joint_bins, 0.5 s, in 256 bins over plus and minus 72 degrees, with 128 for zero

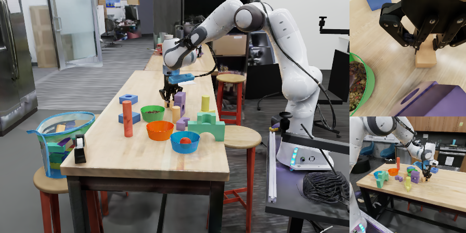R joints -22 27 -1 -104 1 133 17, 598 -257 23, 0 0 -100, -67 -74 0, 32. Camera 202 1276 569, 22 -91 -36, -97 -24 0

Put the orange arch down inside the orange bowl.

129 120 128 130 128 118 130 1
